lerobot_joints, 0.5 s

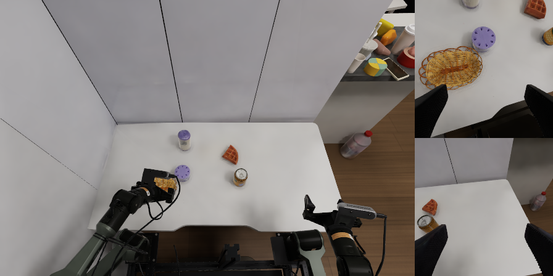R joints 3 0 -34 -13 66 13, 101 -349 316, 88 -13 -46, -15 -99 -1, 100. L joints -24 47 -31 -3 46 -9, 186 221 216, 46 -24 -86, -26 -96 13, 100. Camera -105 29 1044, 54 1 -84, -1 -100 -1
{"right_j1.pos": 3.3, "right_j2.pos": -0.1, "right_j3.pos": -34.5, "right_j4.pos": -13.3, "right_j5.pos": 66.0, "right_j6.pos": 12.6, "right_grip.pos": 100, "left_j1.pos": -23.6, "left_j2.pos": 47.2, "left_j3.pos": -30.8, "left_j4.pos": -3.3, "left_j5.pos": 45.9, "left_j6.pos": -9.1, "left_grip.pos": 100}

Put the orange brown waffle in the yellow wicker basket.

{"right_j1.pos": 3.3, "right_j2.pos": -0.1, "right_j3.pos": -34.5, "right_j4.pos": -13.3, "right_j5.pos": 66.0, "right_j6.pos": 12.6, "right_grip.pos": 100, "left_j1.pos": -37.5, "left_j2.pos": 88.0, "left_j3.pos": -55.9, "left_j4.pos": -2.7, "left_j5.pos": 38.3, "left_j6.pos": -11.7, "left_grip.pos": 100}
